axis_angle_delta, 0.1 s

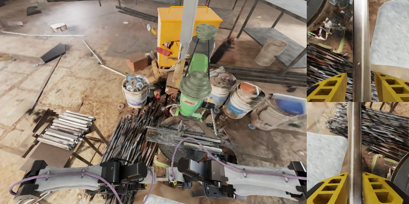R 32 -42 132, -3 52 -85, 100 6 0, 18. L 25 109 124, 3 -49 -87, -100 -7 0, 39. Camera -67 71 870, 62 1 -78, 3 -100 1

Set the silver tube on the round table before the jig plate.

right position: -0.1 -0.9 -0.9; rotation: -1.00 0.02 -0.03 2.7; gripper: 0.0
left position: -0.1 0.3 0.0; rotation: 0.26 0.10 -0.96 1.1; gripper: 4.0
